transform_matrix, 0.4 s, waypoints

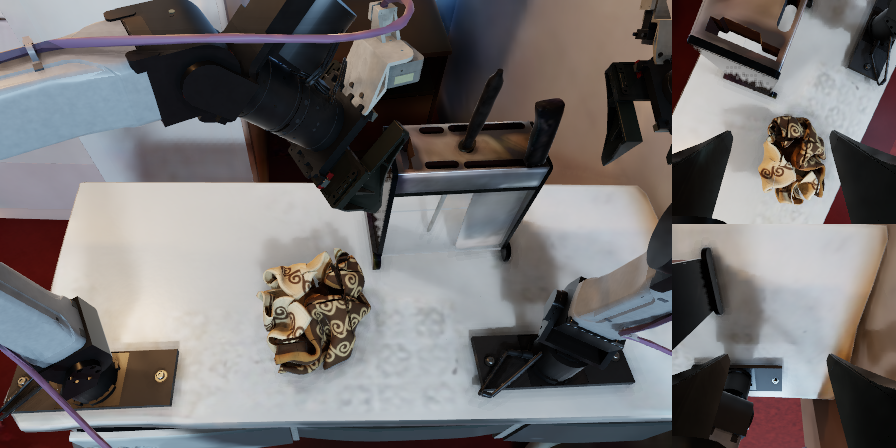R 203 -412 210, 33 1 -95, 0 -100 -1, 87. L 152 -36 236, 20 -69 -70, -91 -39 12, 86. Camera -200 18 653, 56 -5 -82, -5 -100 3
right matrix: 0.945 0.005 0.327 0.203 0.001 -1.000 0.010 -0.412 0.327 -0.009 -0.945 0.210; gripper: 0.087
left matrix: 0.357 -0.912 0.202 0.152 -0.611 -0.392 -0.688 -0.036 0.707 0.122 -0.697 0.236; gripper: 0.086

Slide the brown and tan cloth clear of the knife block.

right matrix: 0.946 0.005 0.325 0.203 0.002 -1.000 0.011 -0.412 0.325 -0.010 -0.946 0.210
left matrix: 0.718 -0.608 0.339 0.116 -0.469 -0.782 -0.411 -0.005 0.515 0.136 -0.846 0.210; gripper: 0.087
